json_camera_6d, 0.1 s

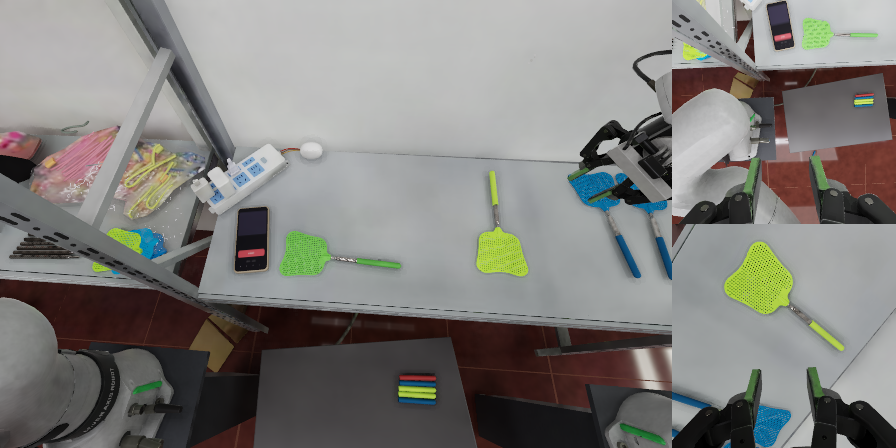R 433 -67 532, -17 35 92, -57 -80 19, 45. L -229 87 136, 4 20 98, 100 5 -5, 46. Camera 659, -3 -43 -90
{"right": {"position": [0.433, -0.067, 0.532], "rotation": [-0.801, 0.496, -0.335, -0.573, -0.796, 0.192], "gripper": 0.045}, "left": {"position": [-0.229, 0.087, 0.136], "rotation": [0.064, -0.978, 0.199, 0.997, 0.054, -0.054], "gripper": 0.046}}

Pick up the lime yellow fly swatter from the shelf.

{"right": {"position": [0.416, -0.071, 0.561], "rotation": [-0.631, 0.686, -0.364, -0.767, -0.622, 0.156], "gripper": 0.045}, "left": {"position": [-0.224, 0.087, 0.134], "rotation": [0.062, -0.981, 0.186, 0.997, 0.051, -0.061], "gripper": 0.045}}
